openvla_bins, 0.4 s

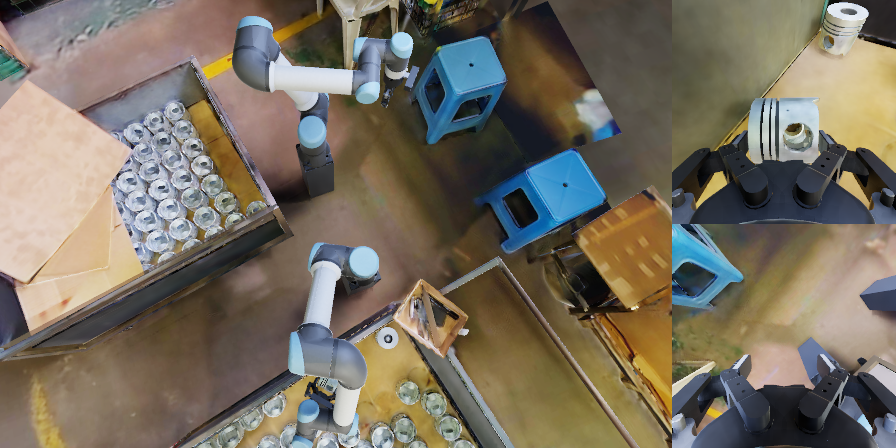R 209 -509 1491, -2 26 96, -37 89 -25, 85. L -39 695 1621, 30 -40 87, 89 45 -11, 85. Camera 1809, 0 -25 -97

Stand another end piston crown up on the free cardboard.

128 128 128 128 128 128 255 127 128 128 128 128 129 106
